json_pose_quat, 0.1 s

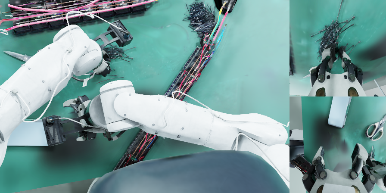R 307 179 86, 3 58 -82, 99 8 9, 93. L 470 85 12, 9 -15 -98, -89 -46 -1, 9. Camera 196 6 1028, 15 -3 -99, -17 -99 0
{"right": {"position": [0.307, 0.179, 0.086], "rotation": [0.191, -0.637, -0.709, -0.235], "gripper": 0.093}, "left": {"position": [0.470, 0.085, 0.012], "rotation": [0.043, 0.852, -0.517, 0.078], "gripper": 0.009}}

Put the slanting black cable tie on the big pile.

{"right": {"position": [0.320, 0.109, 0.092], "rotation": [0.179, -0.599, -0.752, -0.207], "gripper": 0.087}, "left": {"position": [0.469, 0.086, 0.009], "rotation": [0.045, 0.851, -0.517, 0.075], "gripper": 0.000}}
